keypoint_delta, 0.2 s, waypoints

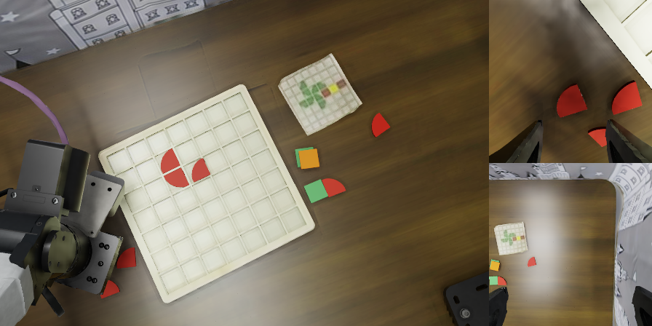R 291 456 241, -17 90 39, 94 3 35, 90. L -197 722 10, -1 100 -2, 95 0 -31, 45. Camera 757, 0 99 17, 100 0 0

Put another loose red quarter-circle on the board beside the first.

R500500500 L500500500500499500500499500
